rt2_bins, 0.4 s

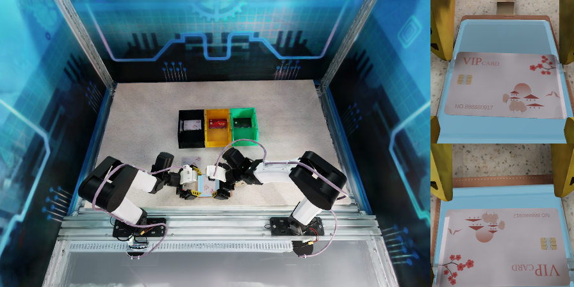R 173 13 24, 0 68 -74, 100 -1 0, 91. L 174 78 20, 2 -88 -48, -100 -2 0, 80. Camera -166 0 942, 50 1 -86, 0 -100 -1

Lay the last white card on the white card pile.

0 126 124 122 123 134 125 7 129 127 129 127 128 127 36
